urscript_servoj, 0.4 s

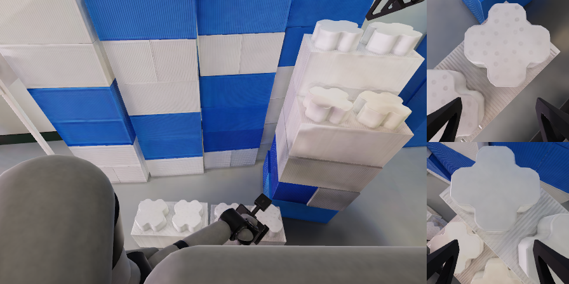R joints -76 25 -4 -40 -26 45 -86, 679 -358 857, 48 33 -81, 58 -82 1, 73. L joints 3 12 -51 -81 7 37 5, 383 -79 261, 37 -38 -85, -72 -69 -1, 75. Torso joints 277. Base. Camera 63 62 1013, 70 0 -72, 1 -100 0
servoj([-1.3218, 0.4383, -0.0691, -0.6958, -0.4555, 0.7811, -1.5019]) # right
rq_move(48) # right
servoj([0.0449, 0.2118, -0.8945, -1.4181, 0.1138, 0.6389, 0.0907]) # left
rq_move(44) # left
set_torso([0.277])
set_base([0.000, 0.000, 0.0000])

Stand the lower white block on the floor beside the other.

rq_move(46) # right
servoj([0.0469, 0.2069, -0.8923, -1.3683, 0.0977, 0.6285, 0.0832]) # left
rq_move(40) # left
set_base([0.000, 0.000, 0.0003])
